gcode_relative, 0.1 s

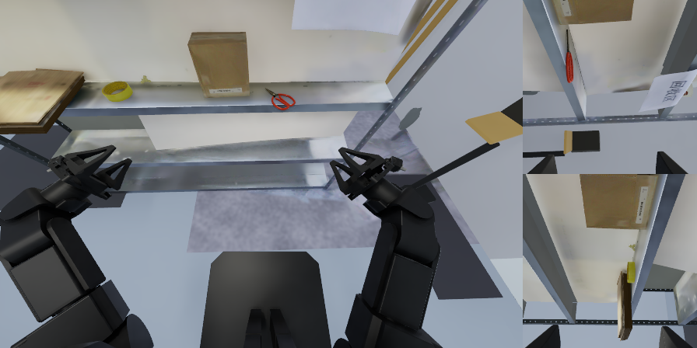R 450 -167 110, 80 60 0, 0 0 -100, 51. L 450 364 117, 82 -57 1, -1 0 100, 50. Base. Camera 219 24 436, 50 0 -87, 0 -100 0

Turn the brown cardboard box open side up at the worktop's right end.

T1 G91 G1 X0.0 Y0.0 Z0.0 A0.0 B0.0 C0.0 S50.2
T2 G91 G1 X0.0 Y0.0 Z0.0 A0.0 B0.0 C0.0 S49.5
M100 (base) 4.5 -0.7 0.0
